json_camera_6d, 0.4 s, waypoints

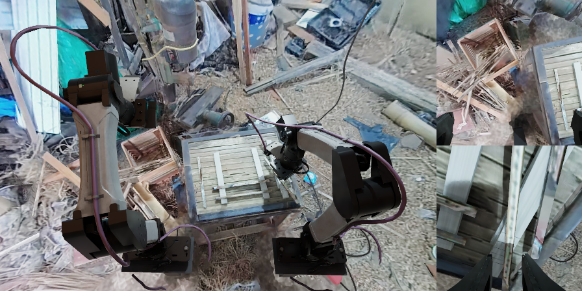R 222 101 892, -1 55 84, 83 -46 31, 22. L -222 -72 701, 2 8 100, 100 1 -2, 90. Camera 869, -1 -53 -85
{"right": {"position": [0.222, 0.101, 0.892], "rotation": [-0.555, -0.698, 0.452, 0.832, -0.461, 0.308], "gripper": 0.022}, "left": {"position": [-0.222, -0.072, 0.701], "rotation": [0.015, -0.997, 0.081, 1.000, 0.013, -0.020], "gripper": 0.090}}

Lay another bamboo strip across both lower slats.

{"right": {"position": [0.226, 0.122, 0.916], "rotation": [-0.488, -0.741, 0.461, 0.873, -0.409, 0.266], "gripper": 0.022}, "left": {"position": [-0.222, -0.072, 0.701], "rotation": [0.014, -0.997, 0.080, 1.000, 0.013, -0.021], "gripper": 0.090}}
